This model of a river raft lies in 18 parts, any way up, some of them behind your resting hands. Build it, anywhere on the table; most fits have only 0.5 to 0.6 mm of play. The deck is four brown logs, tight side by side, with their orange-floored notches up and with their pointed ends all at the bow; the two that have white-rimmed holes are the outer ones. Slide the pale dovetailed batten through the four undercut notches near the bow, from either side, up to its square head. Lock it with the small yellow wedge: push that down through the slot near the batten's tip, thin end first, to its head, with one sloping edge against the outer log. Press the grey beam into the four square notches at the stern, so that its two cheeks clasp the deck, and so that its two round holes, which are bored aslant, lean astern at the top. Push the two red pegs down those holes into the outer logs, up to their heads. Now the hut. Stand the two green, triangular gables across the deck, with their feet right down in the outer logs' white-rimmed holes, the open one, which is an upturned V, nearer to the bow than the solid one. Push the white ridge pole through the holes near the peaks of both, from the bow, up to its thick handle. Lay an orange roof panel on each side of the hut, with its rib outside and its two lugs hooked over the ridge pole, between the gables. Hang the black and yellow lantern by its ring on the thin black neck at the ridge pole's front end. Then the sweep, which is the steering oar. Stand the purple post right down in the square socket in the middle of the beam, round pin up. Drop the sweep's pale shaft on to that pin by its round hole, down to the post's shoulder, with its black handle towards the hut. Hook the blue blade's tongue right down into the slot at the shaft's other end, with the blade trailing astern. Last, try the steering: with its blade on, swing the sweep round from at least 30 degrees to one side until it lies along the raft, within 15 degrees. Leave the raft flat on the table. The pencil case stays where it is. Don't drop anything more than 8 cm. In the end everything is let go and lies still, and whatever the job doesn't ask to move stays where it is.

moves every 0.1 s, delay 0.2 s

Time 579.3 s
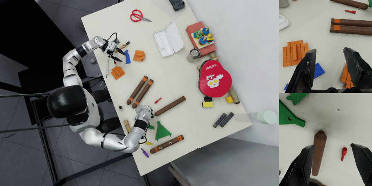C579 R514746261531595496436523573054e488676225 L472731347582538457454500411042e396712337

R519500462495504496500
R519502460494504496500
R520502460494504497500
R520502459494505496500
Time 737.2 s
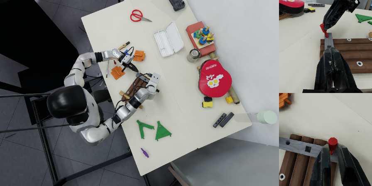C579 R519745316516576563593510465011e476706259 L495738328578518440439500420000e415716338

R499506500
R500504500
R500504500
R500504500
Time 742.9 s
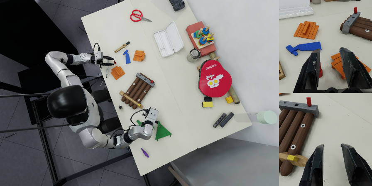C579 R519735268525557578595502468025e468726218 L453740347597525500500500400030e381697332

R501495459507500497500e484496470 L491512509501488502500
R501496458508500497500e484494470 L491512504500492503500
R500495462508500497500 L492510500499496504500
R501495467509500497500 L494507498499499503500
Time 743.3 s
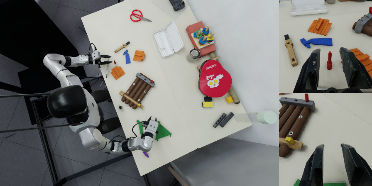C579 R519734254526552581595500469025e464725210 L451742351596524514514502401030e378697330

R501495471507500498500 L494506498499500503500
R501497480504501499500e493492484 L495506498499500503500
R500498483504501499500e493491484 L495506498499500503500
R499499485504501499500 L496505498
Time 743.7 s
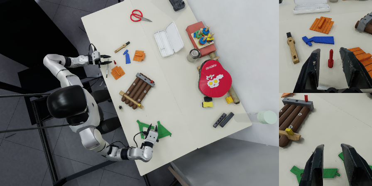C579 R520732245527545585595499470025e461724205 L450742351596525515515501401030e378698330

R500499486506500499500 L497503499
R501498484505501498500 L499501499
R500498484504501499500e494493489 L499501500
R500499485503502499500e493492488
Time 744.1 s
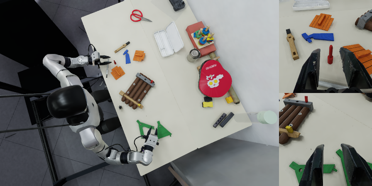C579 R520732242527541587596498471025e459722201 L450743350595526515515501401030e378697330

R500499487504501499500
R500499489505501499500
R500498490503502500500
R500498491
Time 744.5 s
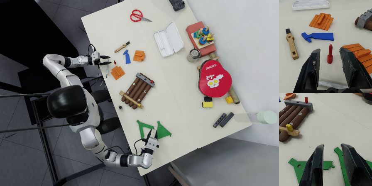C579 R520732239527539588596497471025e458721199 L450743350595527515515501401030e378697330

R499499493
R499499494
R499499494
R500498494
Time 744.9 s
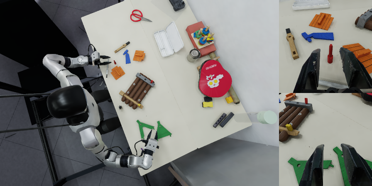C579 R520732238528538588596498471025e458720199 L449743350595527515515501401030e378697330

R500499496
R500500497
R500500498
hold
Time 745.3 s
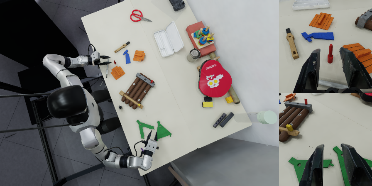C579 R520731237529537588595498470025e458720199 L449743350595527515515501401030e378697330

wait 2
L505503500500502500500
L509507501500505500500
L511512501500507500495
L509516501500507501495
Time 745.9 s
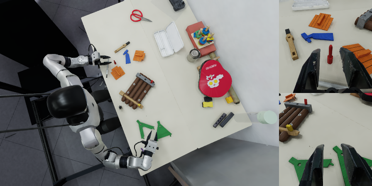C579 R520731237529537588595498469025e457720199 L452743350596525512512501401030e379699330

L509518501500504502500
L511518501500502503500
L509516500
L506513500
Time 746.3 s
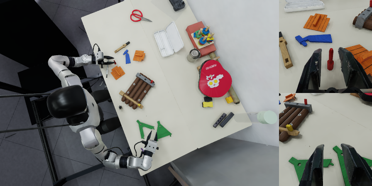C579 R520731237529537588595498469025e457720199 L456748351597524507507501400026e381705331

L502508500500500502474
L501504500500500501474
L500502500500500500487
L501501500500500500495
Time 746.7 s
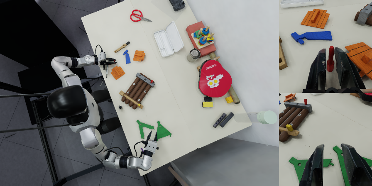C579 R520731237529537588595498469025e457720199 L458751351596526507507501400006e383708331

L500501500500500501495
L500501499500500501495
L500497499
L501492499
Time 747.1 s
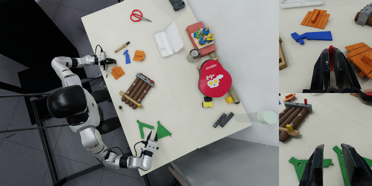C579 R520731237529537588595498469025e457720199 L458751351596526507507501400006e383708331

L501481499
L502471501
L504474503
L506483503500499496495
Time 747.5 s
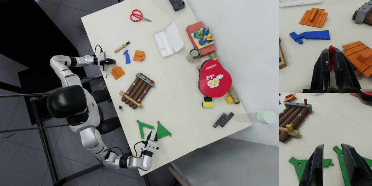C579 R520731237529537588595498469025e457720199 L456748350595529505505501400006e382704332

L505491504500499496495
L503493503
L502494503
L501495503
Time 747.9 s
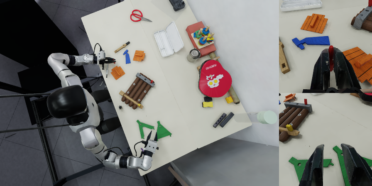C579 R520731237529537588595498469025e457720199 L457745350596528505505501400006e382701333

L501496502
L501498501
hold
hold
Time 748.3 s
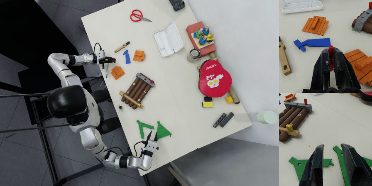C579 R520731237529537588595498469025e458720198 L458744351596526506506501400006e382701332

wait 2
R497497506497498507509 L501494497505502498495
R495494513493497514509 L503488494510504496495
R491488523491496520505 L505485488516507494495
R487487529491497522500 L508485483519509493495
R484486533491497523500e527472500 L509486480521509492495
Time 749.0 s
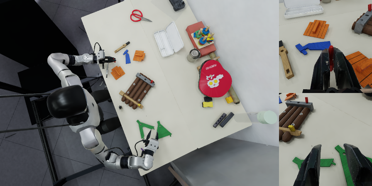C579 R519729240522546586595507471033e462716198 L458741350597522506504509401006e382701332

R484486534491498523500e530470505 L510487477521509492495
R487492524493498517500 L506491482514507494495
R486493524494499517500 L507491481513507495495
R487489526493499517500 L508490480514507495495
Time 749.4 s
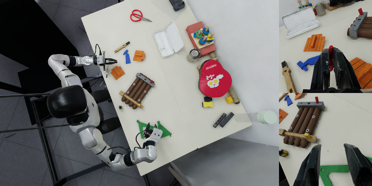C579 R515723251508558581593526473033e471707199 L461737343599513501497531405006e382703331

R489488525493499515500 L508491481514506495495
R488491524492499516500 L508493480514506495495
R487491527492499517500 L510492478515507494495
R487489527493499516500 L509492478514507495495
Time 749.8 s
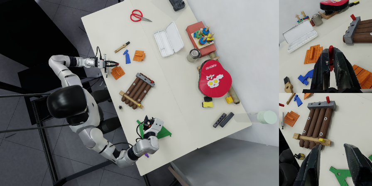C579 R511718260496564577588538472033e479699205 L464734338600507497494545411006e382705331

R485491527493499518500 L509492476515506495495
R484490530492499520500 L510491474516506495495
R485491527494498517500 L510492477513506495495
R486494526492499519500 L511492475515507494495
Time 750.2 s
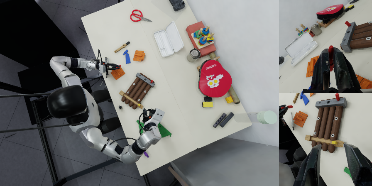C579 R507712270483569571582550471033e485688213 L467731330599501490491560421006e382707331

R486493529491499520500 L513491471517507493495
R490494523493500515500 L509495475513506496495
R492499519492501515500 L509494474514506496495
R491496521492500517500 L511493471516507494495
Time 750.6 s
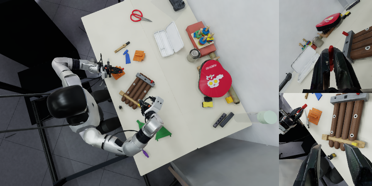C579 R501710280467570563572562469033e488677226 L471728322598496482491574433006e384710330

R489501525492499515500 L514490464519508492495e509516497
R495511519492502510500 L514491463520508492495
R499508510496503504500 L514492462521508493495
R501503505498502500500 L514492463521509493495
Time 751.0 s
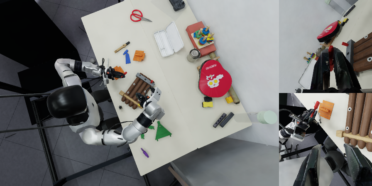C579 R495711288451566557558573465033e487673238 L476724313596492474493586450006e387714330

R504499500 L513493464521509492495
R502497502e497491503 L512493465520509492495
R502497502e496490504 L511494466521509492495
R503497502 L510494467520508493495
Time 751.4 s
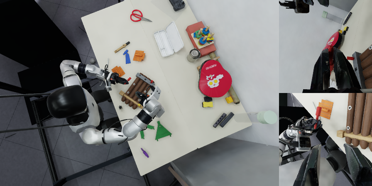C579 R494712288450567556557573463033e487674241 L482721302592491462498596473006e392718331

R503499501 L506496478513506495495
R502498501 L505496480513505495495
R502498501 L505496481514506495495
L505496483513505495495
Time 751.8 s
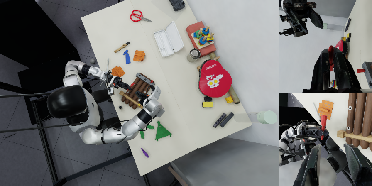C579 R495712289451567556557573463033e486672241 L485720294588493454504600492006e399721332

L504496484512505495495
L503496485511505495495
Re497493502 L503495486510505494495
Re497493503 L502497488509505496495
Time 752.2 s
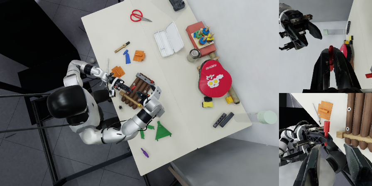C579 R495712289452567556558573462033e486671242 L487719290585496448509599507006e403722333

L502498489510505496495
R500502499 L502497489511505495495
L502498489513506494495
L502498491510505496495
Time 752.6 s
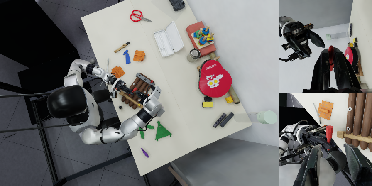C579 R495711289452567556558573463033e486670242 L488718287582498443515597518006e406722334

L501500494506503498495
L499500496
L499500497
L499499497
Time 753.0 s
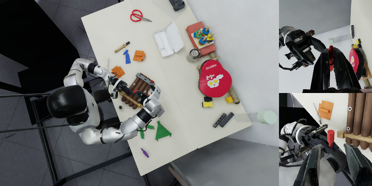C579 R495712289451567556557573462033e486670242 L489718285580500440518595525006e409721335

L499498497
L499498498
L500497499
hold
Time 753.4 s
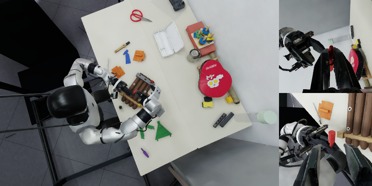C579 R495712289452567556557573463033e486670242 L488718285580500440519595525006e409721335

hold
hold
hold
R497506505500500500492
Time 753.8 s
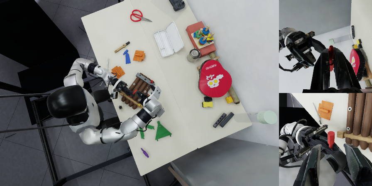C579 R495711289452567556557573463033e486670242 L489717285580500440519595525006e409721335

R494510508500499501492
R491511511501499502495
R493507507
R495505507
R494506506
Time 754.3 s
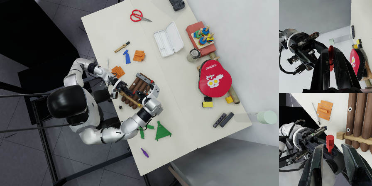C579 R493715291452567556558573463026e486671243 L489717285580500440519595525006e409721335

R494507506
R494506506
R494506505
R493506506
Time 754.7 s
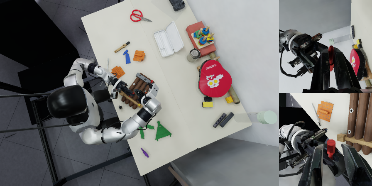C579 R492716293452567556558572463026e486673243 L489717285580500440519595525006e409721335

R494504505
R496502504501500501474e502509500
R497501502500499501474e502508500
R498500501500499501486
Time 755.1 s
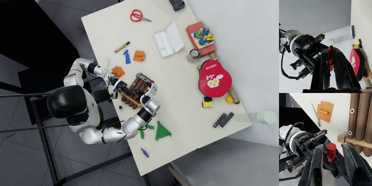C579 R491718295451567556558573463014e487674243 L489717285580500440519595526006e409721335

R499500500499500500490
R499501499500500501490
R499501499500500501490
hold
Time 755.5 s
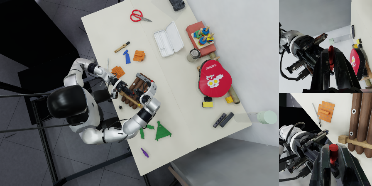C579 R491718295452567556558573463011e487675243 L489717285580500440519595526006e409721335

hold
hold
hold
L500500500500500500514
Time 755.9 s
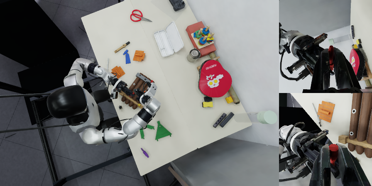C579 R491718295451567556558573463011e487676242 L489717285580500440519595526006e409721335

L500500500500500500512
L500500500500500500508
hold
hold
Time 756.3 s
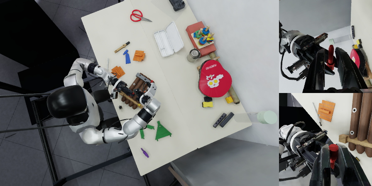C579 R490718295450566556557573463011e487676242 L488717285580500440519595526016e408720335

hold
L494501504
L488501509
L485500512500500500505
L487497510499500499505
L490496508
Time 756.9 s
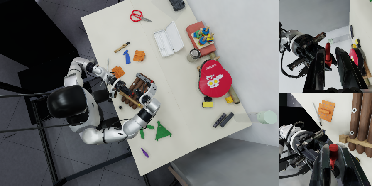C579 R490718295451566556557573463011e487676242 L485718287580501440519595527017e405719336

L491497507
L493498506
L493498506
L493498505
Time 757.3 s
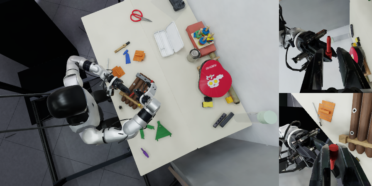C579 R490718295451566556557573463011e487676242 L482718289580500440519595526020e401716336

L493499506
L495499504
L498499502
hold
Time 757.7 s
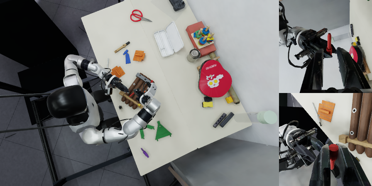C579 R490718295451566556557573463011e487676242 L480718291580500440520595526020e399714337

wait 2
L500496505494497506500
L500492509488495510500
L500489514484493513500
L501488517483492514500
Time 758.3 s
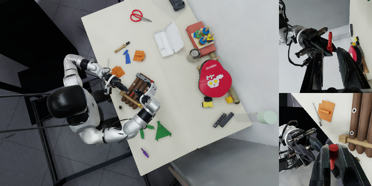C579 R490718295451566556557573463011e487676242 L479716292581500442514597521020e397712337

R501496504502498495490 L501489520483492514500
R502492508504496490490 L501489522482492514500
R502494517506493485490 L502490525482492513500
R501497525508491483490 L502491526482492513500
